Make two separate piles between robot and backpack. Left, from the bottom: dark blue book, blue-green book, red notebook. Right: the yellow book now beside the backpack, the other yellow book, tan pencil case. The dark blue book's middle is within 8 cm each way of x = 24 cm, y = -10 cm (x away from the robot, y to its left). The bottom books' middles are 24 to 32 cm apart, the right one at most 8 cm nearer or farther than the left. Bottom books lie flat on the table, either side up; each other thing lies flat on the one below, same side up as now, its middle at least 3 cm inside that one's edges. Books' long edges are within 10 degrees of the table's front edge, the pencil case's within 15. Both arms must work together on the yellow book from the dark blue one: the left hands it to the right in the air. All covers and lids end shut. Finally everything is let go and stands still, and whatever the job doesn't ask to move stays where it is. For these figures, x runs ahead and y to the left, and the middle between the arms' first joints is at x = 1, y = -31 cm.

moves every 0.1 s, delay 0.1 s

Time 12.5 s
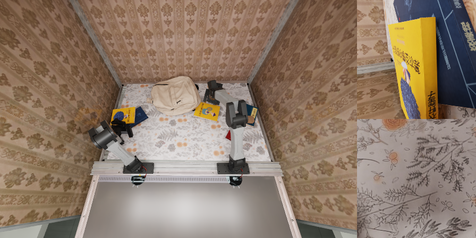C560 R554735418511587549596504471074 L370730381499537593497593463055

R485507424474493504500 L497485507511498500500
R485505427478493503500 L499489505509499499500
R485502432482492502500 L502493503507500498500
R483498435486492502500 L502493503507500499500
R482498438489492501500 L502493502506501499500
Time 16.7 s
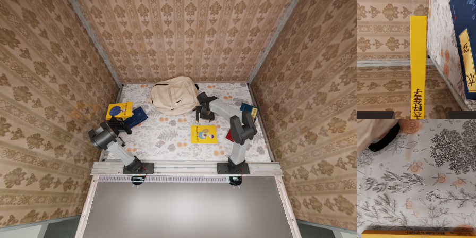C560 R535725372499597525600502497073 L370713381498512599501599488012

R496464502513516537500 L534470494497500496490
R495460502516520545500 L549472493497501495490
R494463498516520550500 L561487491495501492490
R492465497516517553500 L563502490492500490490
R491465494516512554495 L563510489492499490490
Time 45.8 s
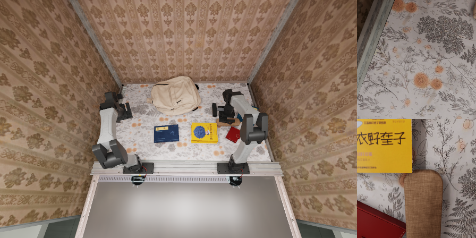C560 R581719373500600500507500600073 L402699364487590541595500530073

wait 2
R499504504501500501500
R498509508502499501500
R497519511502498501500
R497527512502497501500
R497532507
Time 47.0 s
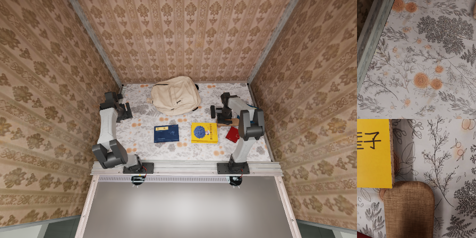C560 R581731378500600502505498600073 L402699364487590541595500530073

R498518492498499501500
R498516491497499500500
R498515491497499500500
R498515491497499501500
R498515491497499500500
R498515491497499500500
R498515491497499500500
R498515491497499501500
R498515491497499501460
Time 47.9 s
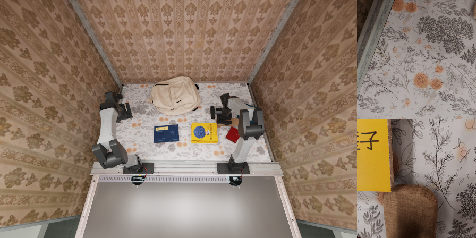C560 R581733378500600502505498600073 L402699364487590541595500530073

R498515491497499500460
R497515495499499501460
R497515498500499501460
R497515498500499501460
R497515498500499501460
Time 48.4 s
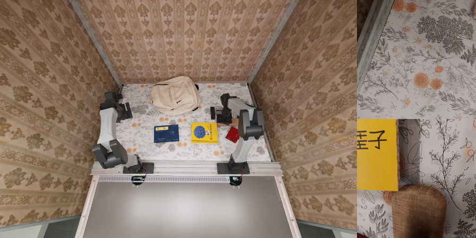C560 R581733376500600500505500600052 L402699364487590541595500530073

R497515498
R497515498
R497515498
R497515498
R497515498
R497515498
R497515498
R497515498
R497515498
R497515498
R497515498
R497515498
R497515498
R497515498
R497515498
R497515498
R497515498
R497515498
R497515498
R497515498
R497515498500499501523
R497515498500499501523
R497515498500499501523
R497515492
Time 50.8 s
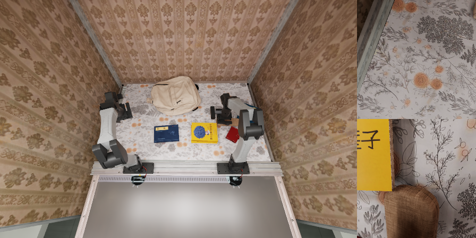C560 R581733378500600503504497600073 L402699364487590541595500530073

R497515490496500501500
R497515491497500501500
R497515491497500501500
R497515490496500501500
R497515490496500501500
R497515491496500501500
R497514491496500501500
R497514492496500501500
R497513492497500501500
R497513493497500501500
R497513493497500501500
R497513493497500501500
R497513493497500501500
R497513493497500501500
R497513492497500501500
R497513493497500501500
R497513493497500501500
R497513493497500501500
R497513493497500501500
R497513493497500501500
R497513493497500501500
R497513493497500501500
R497510491496500501500
R498508489495500501500
R498501489495500501500
R498493488495500501500
R498488490495500501500
R498483491496500501500
R498484493
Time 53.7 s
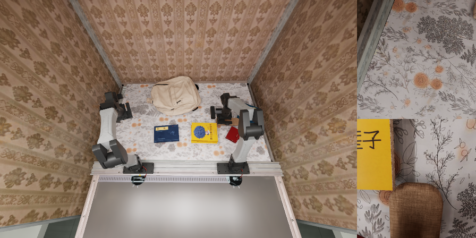C560 R581732378500600502504498600074 L402699364487590541595500530073

R498487494
R498489492
R498491492
R498493492
R498493492
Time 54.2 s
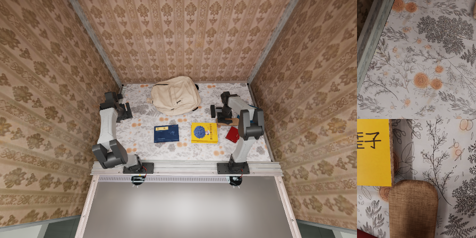C560 R581729379500600502504498600074 L402699364487590541595500530073

R498493492
R498493493
R499494494
R499495496
R499496498
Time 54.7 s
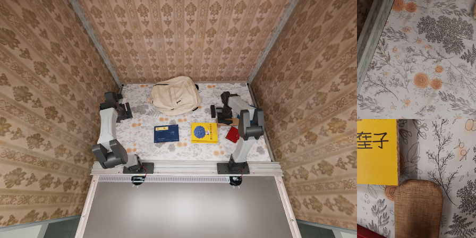C560 R581729377499600499504501600074 L402699364487590541595500530073

R499496500
R500496501
R500496502
R500496502
R500496502
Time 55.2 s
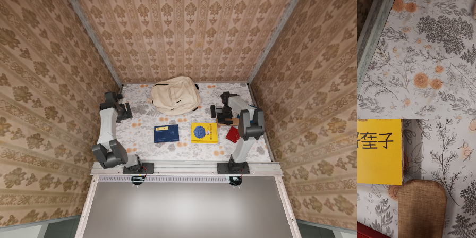C560 R581729376499600498504502600074 L402699364487590541595500530073

R500497502
R500499501
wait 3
R500502502501500500500
R500503503
R500508504502500500500
R499512506
R499517506
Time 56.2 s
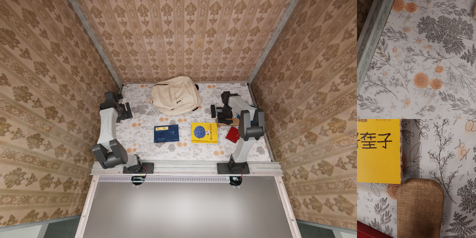C560 R581728377499600499504501600074 L402699364487590541595500530073

R500521504
R500526501
R501529497
R500528496
R501526495496500499500
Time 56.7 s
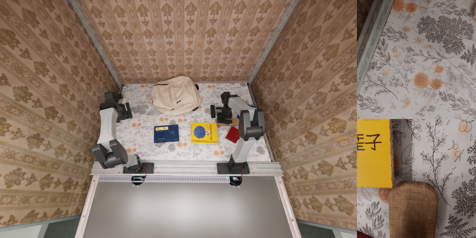C560 R580730378499600503504497600074 L402699364487590541595500530073

R501522496496500499500
R501521496496500499500
R501520496496500499500
R501520496497500499500
R501520496496500499500
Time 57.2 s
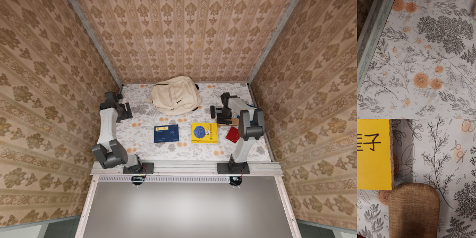C560 R580731378499600503504497600074 L402699364487590541595500530073

R501520495496500499500
R501517495496500499500
R501510497
R500503500
hold
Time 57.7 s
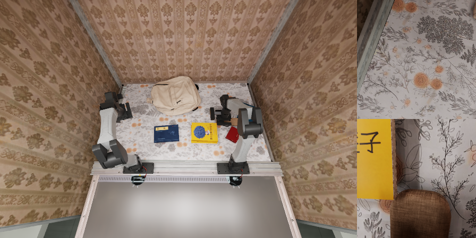C560 R581736377499600499504501600074 L402699364487590541595500530073

hold
hold
hold
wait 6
R501500499500500500460
R501500499500500500460
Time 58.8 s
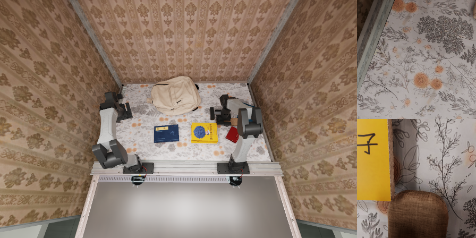C560 R580736377499600500504500600067 L402699364487590541595500530073

R501500499500500500460
R501499500500500500460
R500499500500500500460
R500499500500500500460
hold
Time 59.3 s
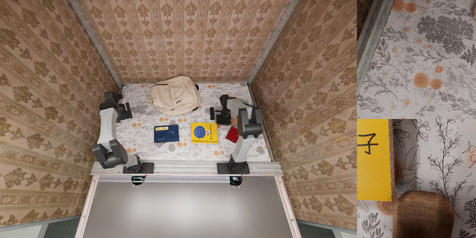C560 R580736377499600500504501600058 L402699364487590541595500530073

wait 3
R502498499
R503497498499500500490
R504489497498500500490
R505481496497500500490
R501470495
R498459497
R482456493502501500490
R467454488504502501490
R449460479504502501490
